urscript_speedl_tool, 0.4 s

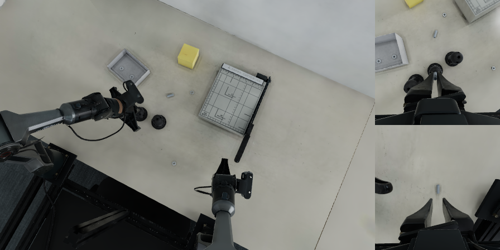R 117 1052 -1, 9 100 0, -15 2 -99, 21. L -181 1020 253, 31 93 19, 52 0 -85, 7. Camera 1101, 0 98 19, 100 0 0

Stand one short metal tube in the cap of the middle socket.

speedl(in_tool([0.000, 0.000, 0.000, 0.00, 0.00, 0.00]), a=5) # right
rq_move(199) # right
speedl(in_tool([0.003, 0.000, 0.003, 0.00, -0.26, 0.00]), a=5) # left
rq_move(255) # left
